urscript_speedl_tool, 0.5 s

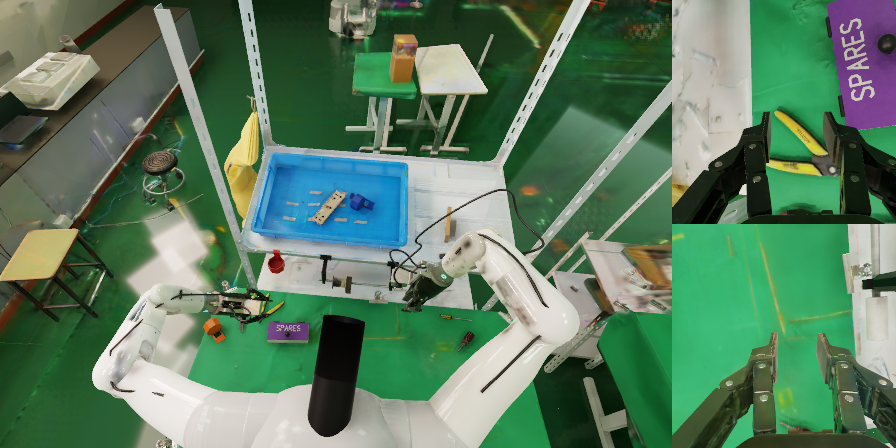R 255 1017 524, -22 97 12, 21 -8 97, 32. L -217 1165 581, 58 75 32, -10 45 -89, 42. Camera 1281, 2 76 65, 100 -3 0

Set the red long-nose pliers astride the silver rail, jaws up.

speedl(in_tool([-0.001, -0.001, 0.000, 0.00, 0.00, 0.00]), a=5) # right
rq_move(169) # right
speedl(in_tool([-0.129, 0.048, -0.039, -0.68, -0.42, 1.33]), a=5) # left
rq_move(145) # left
